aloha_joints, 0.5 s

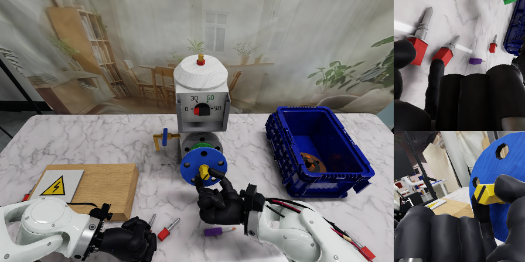R joints -92 -65 66 -95 132 37 -26, 437 -31 166, 92 29 27, 19 -92 35, 16, tips -10 -144 194, -1 -160 185, -30 -138 95, -13 -136 83, 2 -128 80. L joints 48 -30 -2 -94 131 2 46, 328 131 35, 53 -12 -84, -23 -97 0, 28, tips -34 149 186, -23 175 182, -29 139 86, -18 136 76, 1 130 70. Camera 166 -11 624, 68 0 -73, 0 -100 0
[0.835, -0.523, -0.042, -1.638, 2.282, 0.039, 0.811, 0.30, -0.034, 0.149, 0.186, -0.023, 0.175, 0.182, -0.029, 0.139, 0.086, -0.018, 0.136, 0.076, 0.001, 0.130, 0.070, -1.601, -1.128, 1.159, -1.652, 2.309, 0.649, -0.454, 0.18, -0.010, -0.144, 0.194, -0.001, -0.160, 0.185, -0.030, -0.138, 0.095, -0.013, -0.136, 0.083, 0.002, -0.128, 0.080]

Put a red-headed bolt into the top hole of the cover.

[0.851, -0.576, -0.024, -1.522, 2.318, 0.114, 0.876, 0.00, -0.028, 0.155, 0.182, -0.018, 0.167, 0.177, -0.029, 0.139, 0.086, -0.018, 0.136, 0.076, 0.001, 0.130, 0.070, -1.508, -1.178, 1.147, -1.522, 2.291, 0.674, -0.438, 0.00, -0.010, -0.144, 0.194, -0.001, -0.161, 0.186, -0.030, -0.138, 0.095, -0.013, -0.136, 0.083, 0.002, -0.128, 0.080]
